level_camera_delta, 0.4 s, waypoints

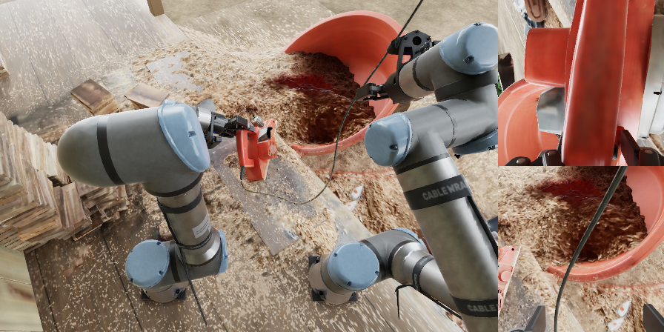R 346 509 522, 0 86 52, 100 0 -1, 88. L 8 801 648, 86 50 13, -51 84 19, 52. Camera 926, 1 85 52, 100 -1 0

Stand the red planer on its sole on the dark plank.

L519494499499498519499
